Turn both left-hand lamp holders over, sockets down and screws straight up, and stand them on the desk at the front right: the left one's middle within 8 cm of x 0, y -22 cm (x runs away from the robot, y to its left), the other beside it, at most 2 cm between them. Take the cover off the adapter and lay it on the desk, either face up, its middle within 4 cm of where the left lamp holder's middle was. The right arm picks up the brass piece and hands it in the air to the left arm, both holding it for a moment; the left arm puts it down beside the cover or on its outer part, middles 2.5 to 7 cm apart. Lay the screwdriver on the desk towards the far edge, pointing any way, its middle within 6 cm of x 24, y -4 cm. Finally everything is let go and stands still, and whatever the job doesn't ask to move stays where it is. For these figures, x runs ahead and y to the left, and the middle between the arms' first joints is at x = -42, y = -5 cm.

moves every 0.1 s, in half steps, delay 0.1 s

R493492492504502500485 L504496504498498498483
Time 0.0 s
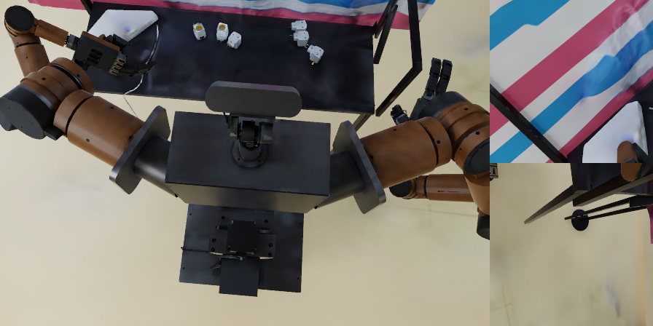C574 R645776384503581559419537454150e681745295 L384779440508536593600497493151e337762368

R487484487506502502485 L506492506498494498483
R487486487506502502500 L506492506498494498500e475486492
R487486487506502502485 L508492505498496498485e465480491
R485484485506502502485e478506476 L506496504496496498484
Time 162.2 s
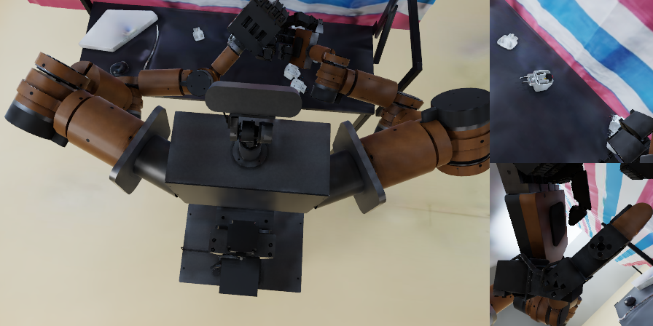C574 R523769450410461521539408494005e627759370 L524758447522576561512436576033e402763385

L500504504
L502504504
L502504504498498500500
L500502504
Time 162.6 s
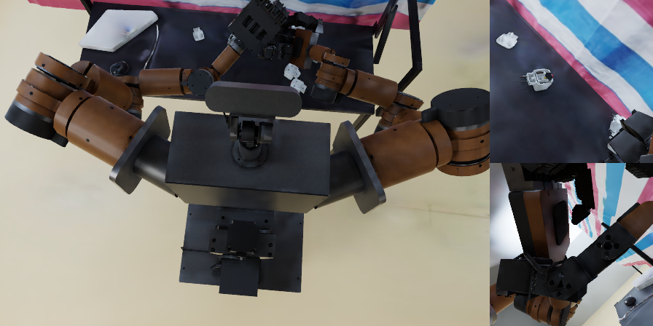C574 R523769450410461521539408494005e627759370 L524759448522577560512437577033e402763385

L500502502
L500504502
L502504504498500498500
L502504504
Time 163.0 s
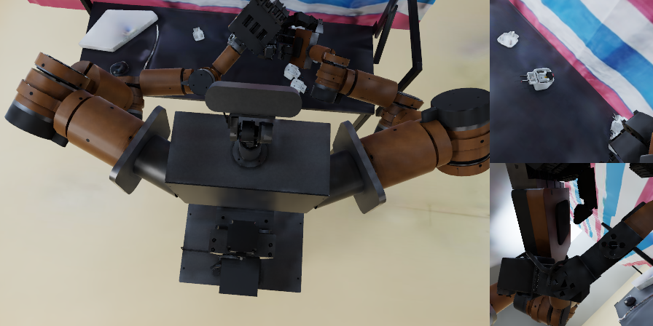C574 R523769450410461521539408494005e627759370 L525760449522578559511438577033e403763385

hold
L500502502
L500502502
L500502504
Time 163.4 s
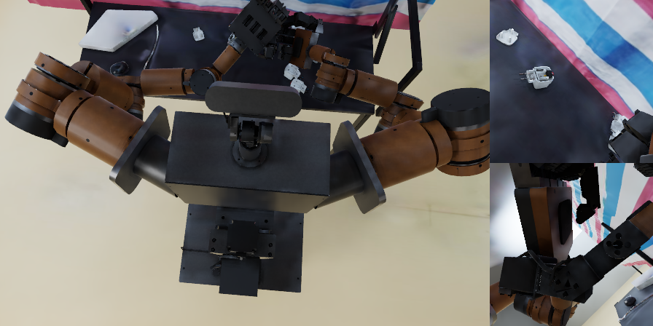C574 R523769450410461521539408494005e627759370 L525761449522578559511438578033e403763385

L500504504
hold
hold
hold
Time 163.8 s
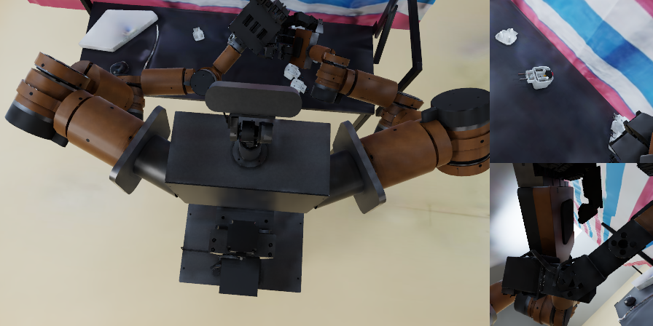C574 R523769450411461521539408494005e627759370 L525761450522578559511438578033e403762385

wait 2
L502500502502502500490
L504500502506504502490
L502502504510504503500
L500502504506504502500
hold
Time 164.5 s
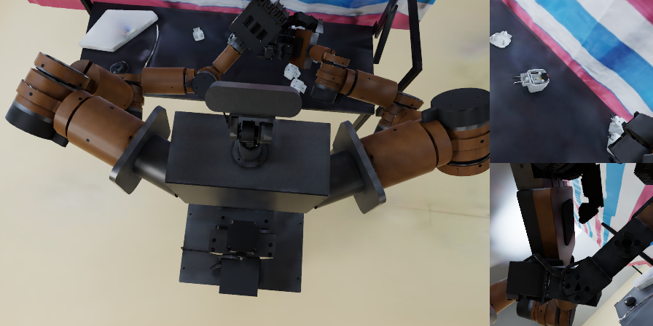C574 R523769450411461521539408494005e627759370 L525761450523575562513435575023e403762387

hold
L502500500500500500489
L502500500500500500489
hold
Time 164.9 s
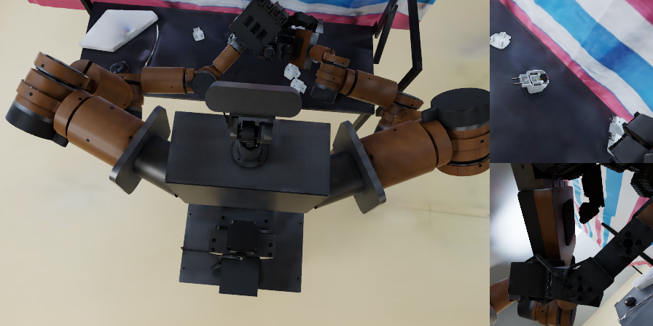C574 R523769450411461521539408494005e627759370 L525761450523575562514435575013e403761387

hold
hold
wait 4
Re484514479
Re467528460
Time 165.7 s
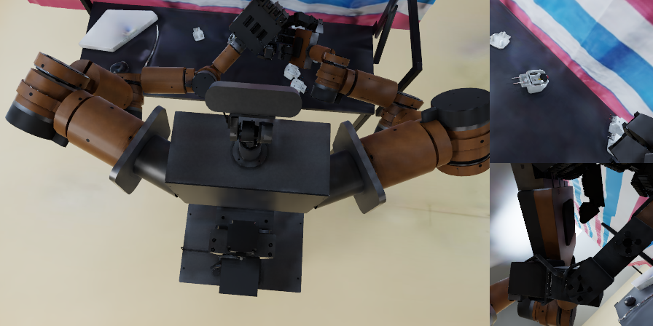C574 R523769450410461521539408493005e626759369 L525761451523575562514435575012e403761387

Re460528453
Re463522459
R504506500
R504508500
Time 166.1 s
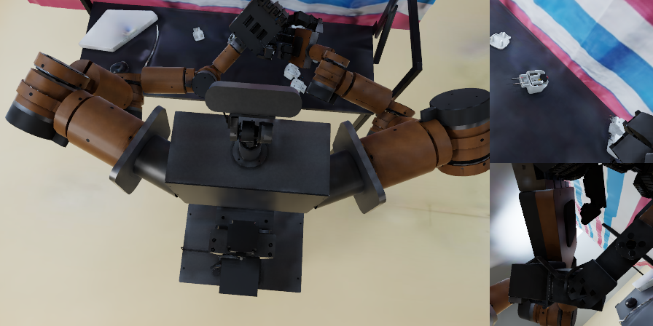C574 R523768451411460521540408493005e621763363 L525761451523575562514435574012e403761387

R504506500
R502506500
R502504500
hold
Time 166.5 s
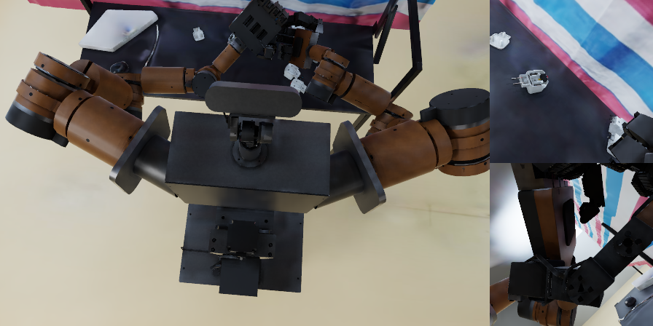C574 R523769451411461521539408494005e619764362 L525761451523575562514435574012e403761387

hold
hold
L496498500
L494498500
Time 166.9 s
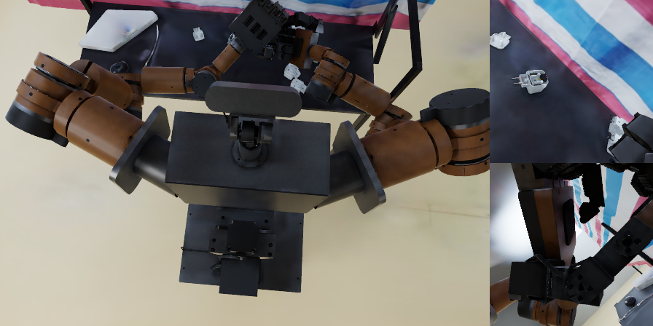C574 R523769450411461521539408494005e619764361 L525761451523575562514435574012e403761387

R500500500500500500512e516490519 L496498502
R500500500500500500512e520488525 L496498502
L492496501
L488494503
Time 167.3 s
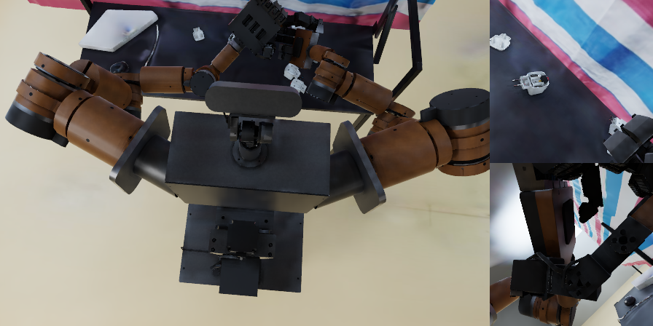C574 R523769450410461521539408493018e621763363 L524760451523575562514435574012e402762387

L488488501
Re520486525 L488484499
Re520486525 L490484499
L490484499
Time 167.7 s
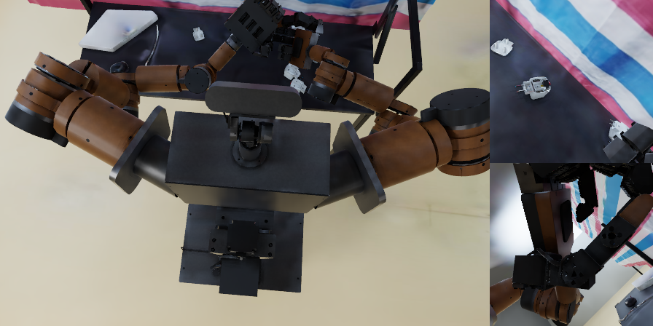C574 R523769450411461521539408494018e623762365 L522758451523575562514435574012e399762388

L492486499
L494488498
L494488498e493506492
Re514488519 L494490498e495506492
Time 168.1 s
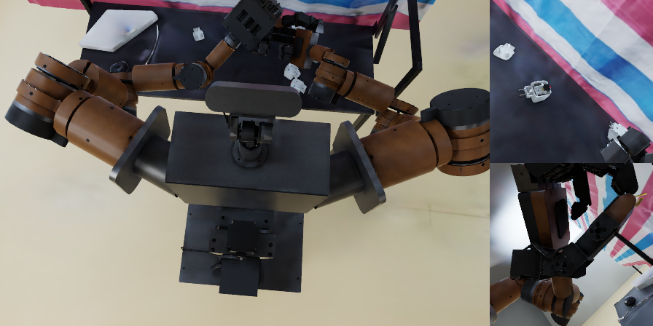C574 R523769450410461521539408494018e624761366 L520755450523575562514435574012e397763388

Re514488519 L494492500
L496492500
L496492498
L496492498
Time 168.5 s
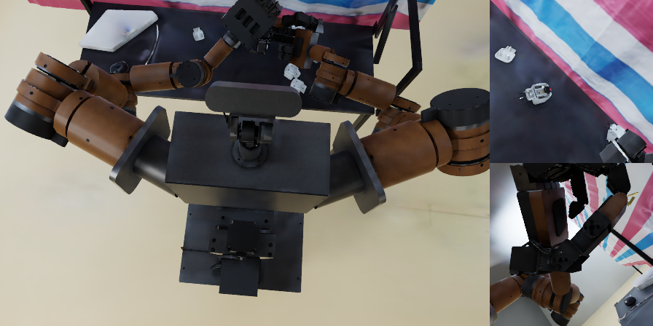C574 R523769450410461521539408493018e625760367 L519753450523575562514435574012e396763387

L496494500
L496494500
L498494500
Re507492511 L498496500
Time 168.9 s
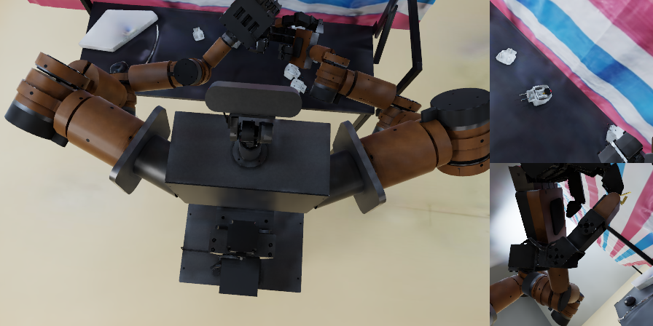C574 R523769450410461521539408494018e625760368 L518751450523575562514435575012e396763388

Re509490513 L498496500
L498496500
L498496500
L498496500
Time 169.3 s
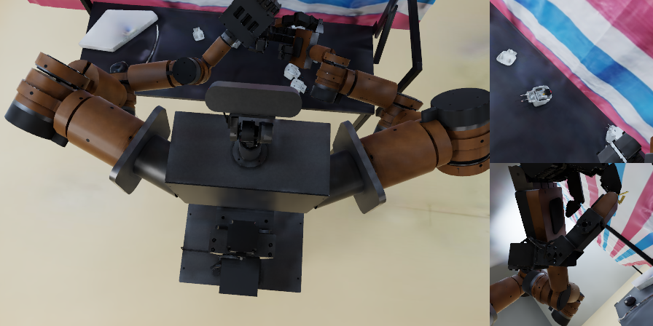C574 R523769450410461521539408494018e626759369 L518750450523575562514435575012e395763388

L498496500
L498496500
L498496500
L498496500
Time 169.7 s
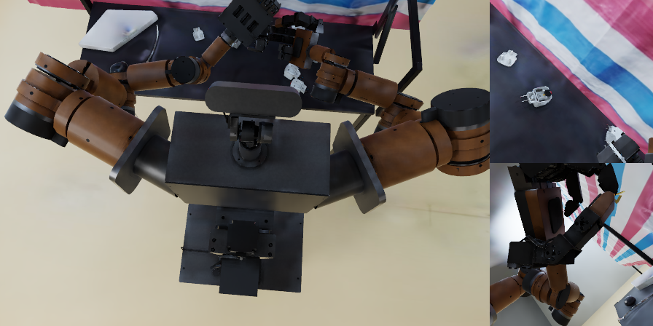C574 R523769450410461521539408494018e627759369 L518750450523575562514435575012e395763388

L496496500
L498496500
hold
hold
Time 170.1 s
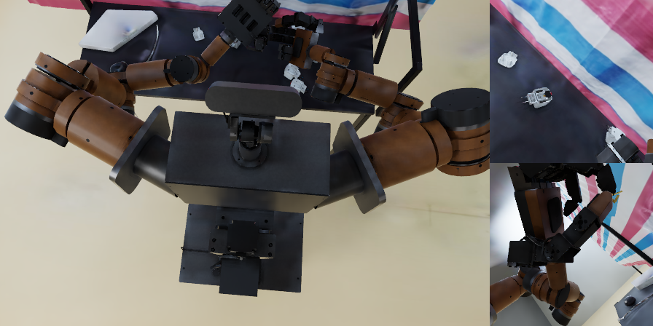C574 R523769450411461521539408494018e627759369 L517749450523575562514435575012e394763388

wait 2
L473540520494494504500e484504499
L405640570477480518500e446512496
L322736608462466531500e409516491
L379650566477478520500e439508493
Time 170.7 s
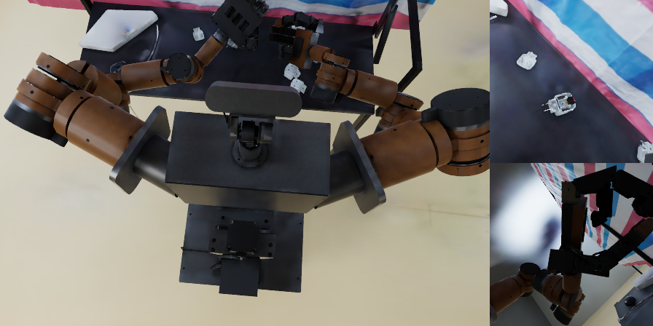C574 R523769450411461521539408494018e627759369 L502770460509584554511446583012e387764388

L354646554478474522500e437504491
L284694565468462529500e415502489
L329640542477472520500e435500489
L435548513493490509500e476500496
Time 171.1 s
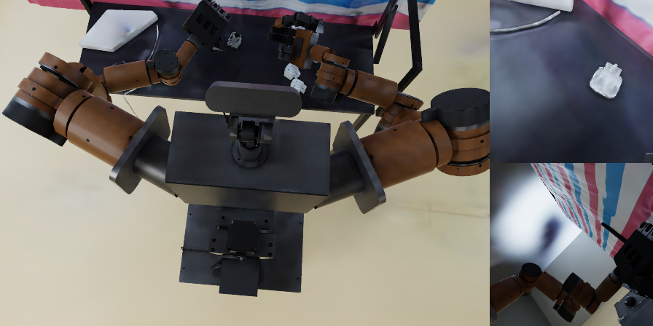C574 R523769450411461521539408494018e627759369 L466806474483592535499465594012e372766386

L490506503
L500500500
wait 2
L500506500
L500512500
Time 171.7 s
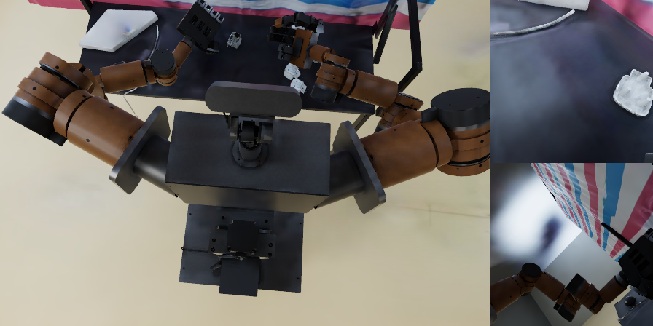C574 R523769450411461521539408494018e627759369 L461810475480592532497466594012e369766385

L500518500
L500522500
L500518500
L500512500
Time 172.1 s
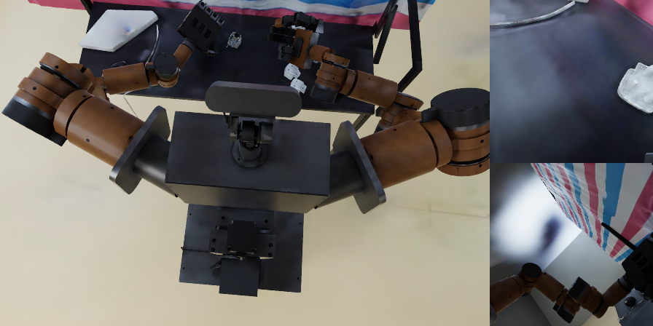C574 R523769450411461521539408494018e627759369 L461814475480593532497466594012e370766384

L500506498
hold
L500500500500500500511
L500500500500500500511
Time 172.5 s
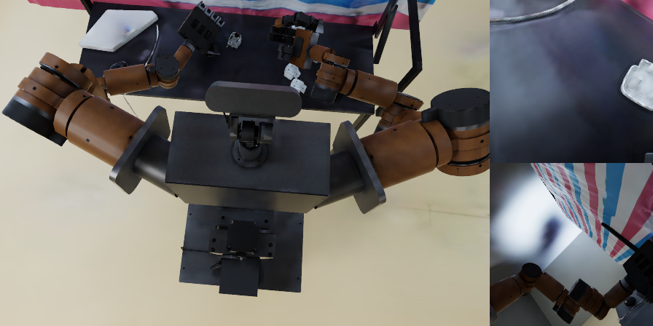C574 R523769450411461521539408494018e627759369 L461815475480592532497466594016e371767384

hold
hold
hold
hold
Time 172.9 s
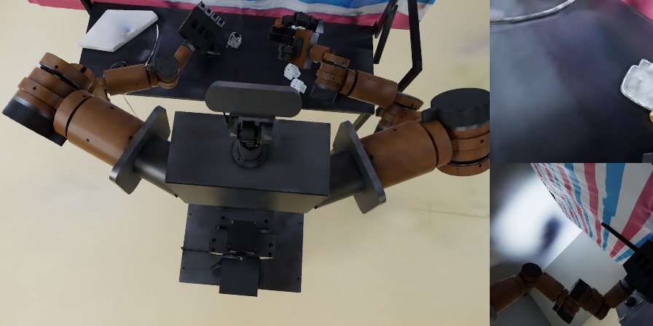C574 R523769450411461521539408494018e627759369 L461815475480592532497466594023e371767384

hold
L500500500500500500511
L500500500500500500511
hold
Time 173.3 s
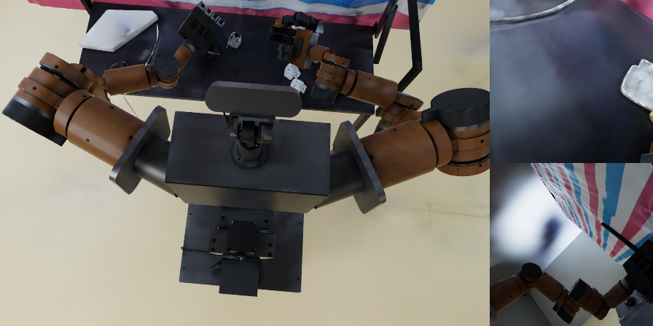C574 R523769450411461521539408494018e627759369 L461815475480592532497466594033e371767384

hold
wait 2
L498488500500500500507
L498478498500500500507
L495460492500500498514
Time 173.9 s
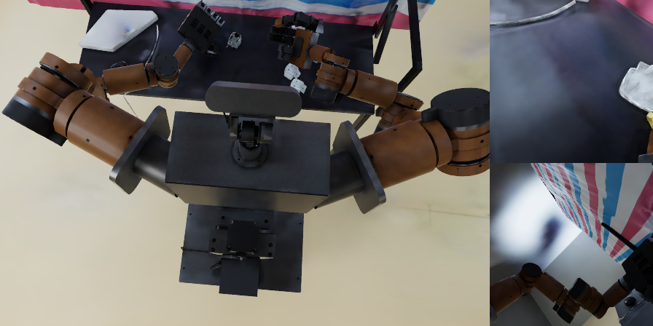C574 R523769450411461521539408494018e627759369 L461813475480592532497466594040e370766384

L493444489500500498513
L491442485500500500510
L488440481500500500506
L491456485
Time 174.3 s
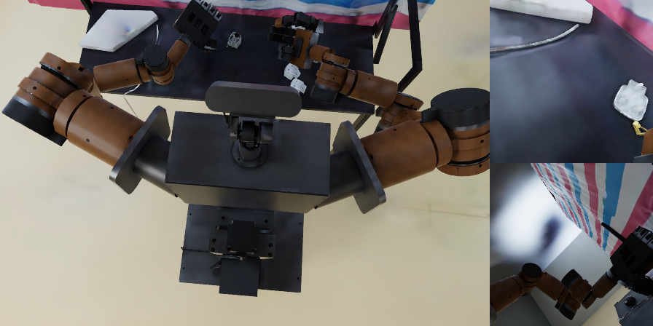C574 R523769450411461521539408494018e627759369 L459801472480592533497466594060e365764386

L495474492
L498488496e491488515
Le495492512
hold
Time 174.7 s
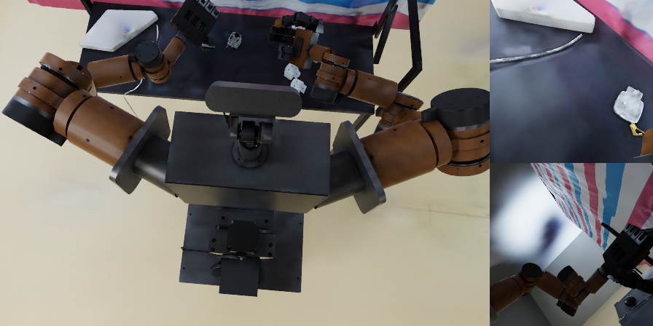C574 R523769450411461521539408494018e627759369 L458796470480593532497466594061e362762388

hold
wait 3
R520500498500502500500e509508489
R576502492500510500500e535528459
R644502489502522498500e562544427
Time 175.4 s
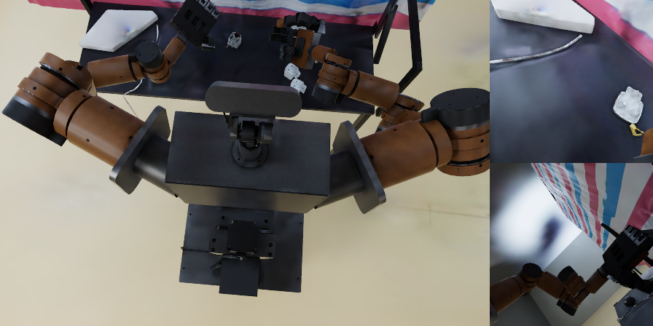C574 R528769450411461523539408493018e629761366 L458796470480593532497466594061e361762389

R688502489502530496500e577544408
R686494489502532496500e569532410
R632494492502524498500e545516438
R550500496500508500500e520506474
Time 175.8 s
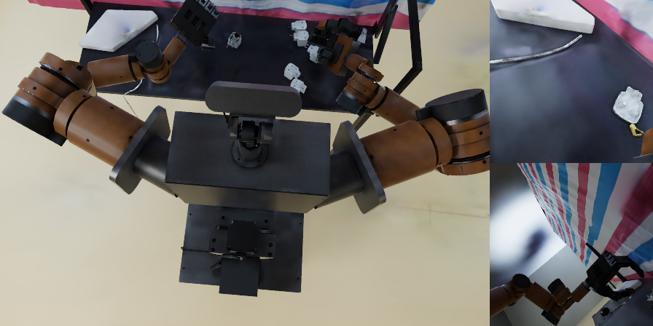C574 R564767448416462540534407483018e642768351 L458796470480593532497466594061e361762389

R508502499
hold
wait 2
L517504489498506500500e502498504
L563514455492522503500e509494513
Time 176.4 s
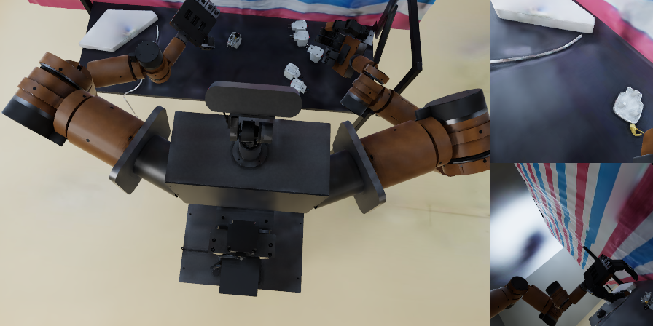C574 R568768448417462541533407482018e644769348 L458796469481593532498467594061e362762389

L608524413484542505500e518488527
L633524373480556504500e523482534
L634516345480560502500e529478538
L617508330482560501500e529476538
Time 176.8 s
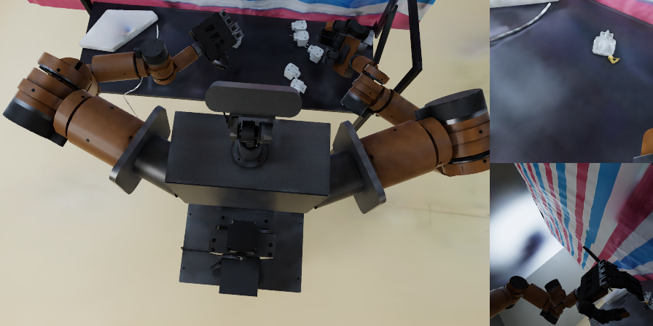C574 R568768448417462541533407482018e644769348 L483801446488596526532479593061e366759395

L590500339486556501500e527476532
L558494369488544501500e520480525
L530494421492526499500e511488515
L510496475498508498500e502496506
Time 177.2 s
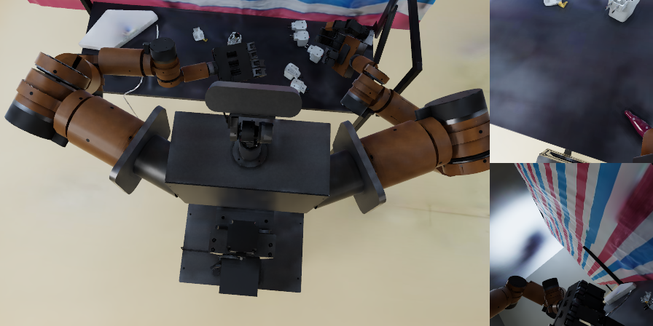C574 R568768448417462541533407482018e644769348 L500801415496598518564488576061e371754401

hold
hold
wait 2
L500506500500500500490
L500512500500500500490
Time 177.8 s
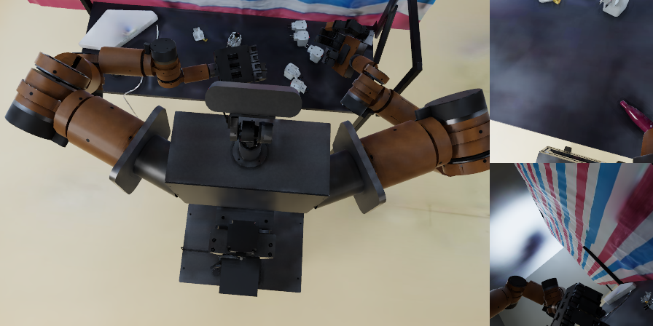C574 R568768448417462541533407482018e644769348 L501801413497598518565488575056e371754401

L500518500500500500488
L500522498500500500488
L500524498
L500524500
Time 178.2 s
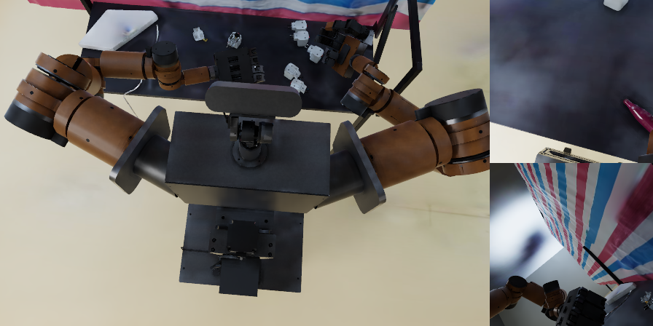C574 R568768448417462541533407482018e644769348 L501805413497598518566488575039e371757398

L498524500e500524470
L498524500e500524470
L500526500
L500524502
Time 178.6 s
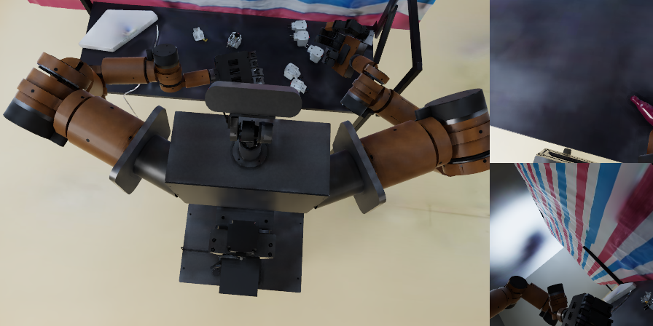C574 R568768448417462541533407482018e644769348 L501810413497598518566488575039e371761393

L500522502
L500522500
L498516500
L498510500
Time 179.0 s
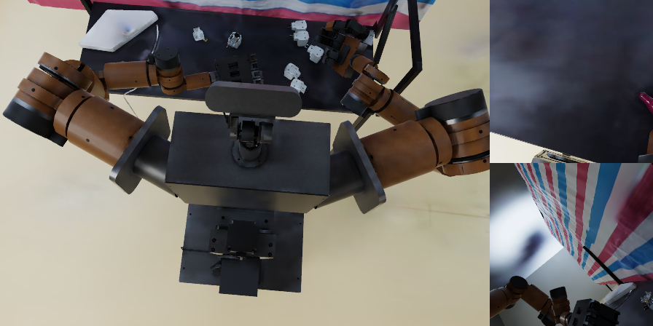C574 R568768448417462541533407482018e644769348 L501815413497598518566488575039e372763390

L502508502498500500490
L502506502498500500490
L502504502
L502504502
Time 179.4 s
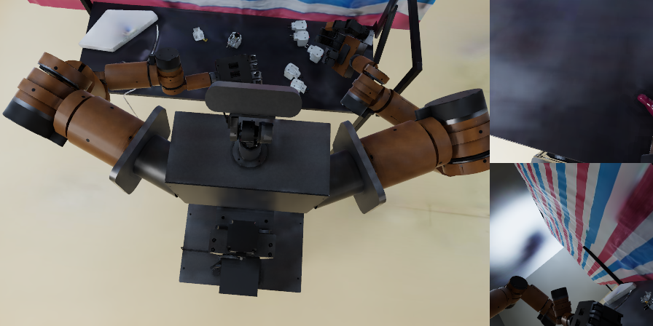C574 R568768448417462541533407482018e644769348 L501816414497598517566489575028e372764389

hold
hold
L500500500500500500484
L500500500500500500484
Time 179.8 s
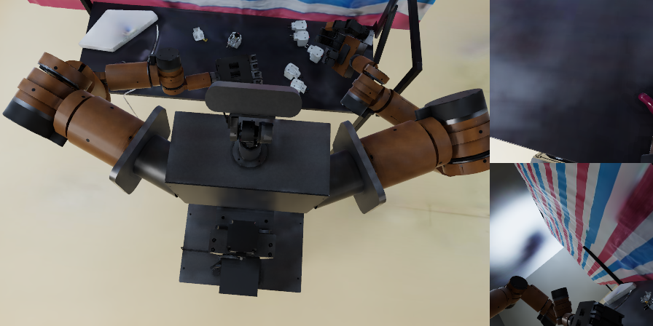C574 R568768448417462541533407482018e644769348 L501817414497598517566489575022e373764389

hold
hold
hold
L500484500
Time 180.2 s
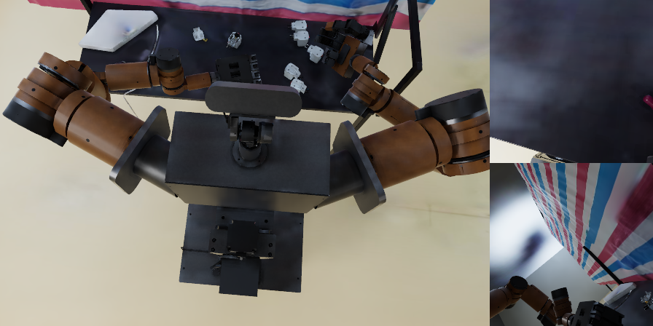C574 R568768448417462541533407482018e644769348 L501817414497598517566489575014e372764390

L500470500
L500446500
L500426500
L500440502
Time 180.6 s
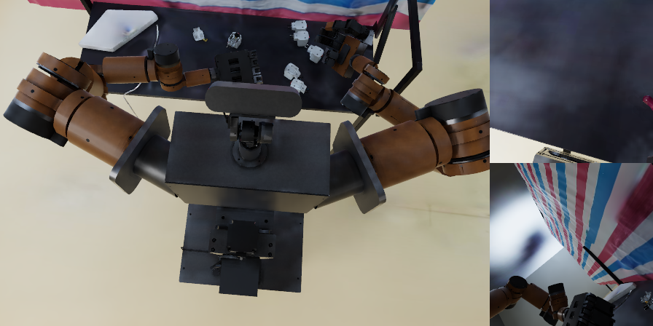C574 R568768448417462541533407482018e644769348 L501808414497599517565489575013e372760395

L500460502e499486516
L500480502e500498502
L502496500
hold
